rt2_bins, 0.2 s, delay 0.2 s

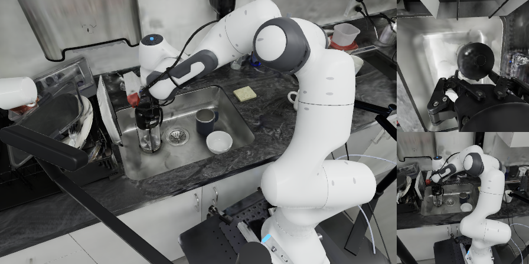R 628 171 213, 8 5 -100, 97 -25 7, 87. Camera -153 403 997, 57 -32 -75, -49 -87 0

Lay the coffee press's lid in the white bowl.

0 128 128 128 128 129 128 2
